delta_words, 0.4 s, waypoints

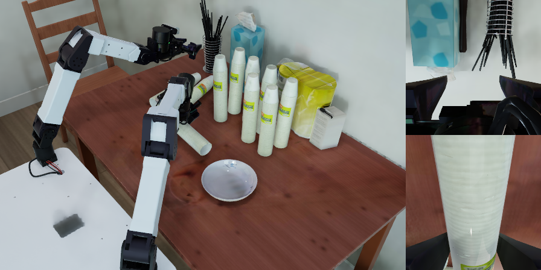R -77 919 1148, -4 94 35, -77 19 -61, 47. L -43 750 1456, 66 16 74, -75 3 66, 77. Camera 988, 0 64 77, 100 0 0

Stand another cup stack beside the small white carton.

R left 1 up 5 away 2 tipaway 1 close 18 L right 0 open 1
